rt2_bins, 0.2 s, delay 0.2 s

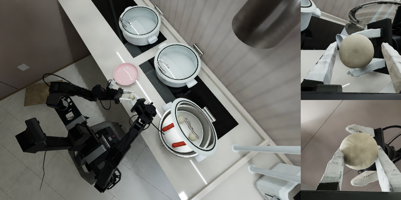R 455 -38 189, 7 99 -15, -72 -6 -70, 44. L 454 -37 197, 76 -64 12, -60 -61 52, 67. Camera 371 -336 1009, 19 24 -95, 79 -61 0

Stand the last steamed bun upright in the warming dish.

0 134 118 129 124 125 127 171 119 136 126 128 129 128 84
